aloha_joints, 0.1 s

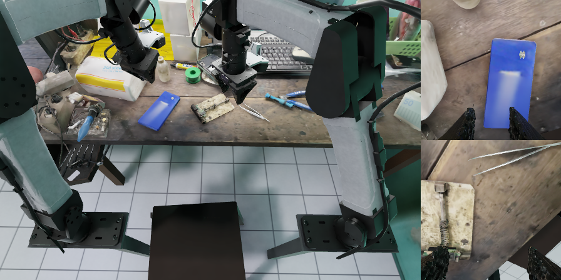R joints 36 132 123 -85 0 89, 344 -54 100, -7 -5 -100, -79 -60 8, 62. L joints -17 110 93 -62 2 6, 388 186 117, 16 -8 -98, -40 -92 1, 29. Camera -82 0 567, 51 1 -86, 1 -100 0
[-0.300, 1.928, 1.618, -1.076, 0.031, 0.098, 0.31, 0.637, 2.305, 2.147, -1.490, 0.005, 1.550, 0.66]

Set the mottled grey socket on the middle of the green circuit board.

[-0.351, 2.024, 1.702, -1.129, 0.015, 0.021, 0.29, 0.560, 2.158, 1.979, -1.393, 0.004, 1.460, 0.67]
